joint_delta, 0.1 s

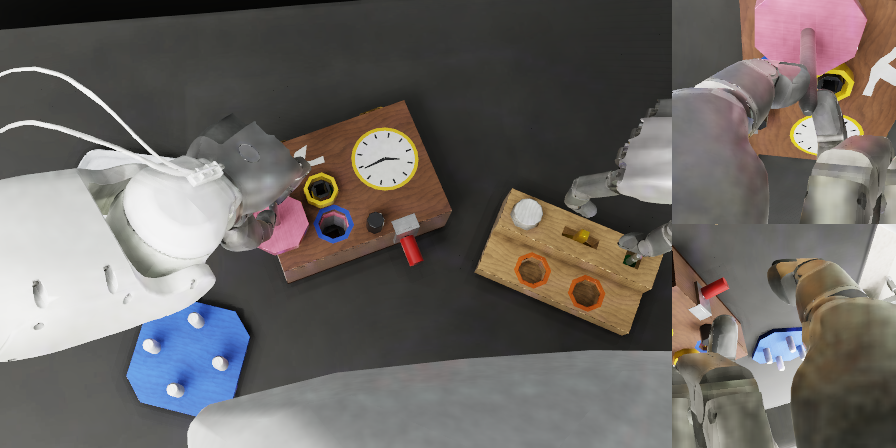R joints 141 -37 -91 104 -82 -36 22, 364 -234 211, -10 13 -99, -77 -64 0, 32, tips -48 -77 196, -45 -114 195, -22 -77 97, -3 -81 91, 17 -86 82. L joints 111 -32 -48 98 -90 -6 -19, 431 75 148, 0 0 -100, 90 -44 0, 7, tips -37 93 189, -37 107 189, -17 81 98, 1 83 91, 21 85 83. Camera 196 38 899, 27 -3 -96, -10 -99 0

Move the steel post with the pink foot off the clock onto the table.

R500500500500500500500502t500500500i500501500 L532405441559437466518493t500500500i500500500
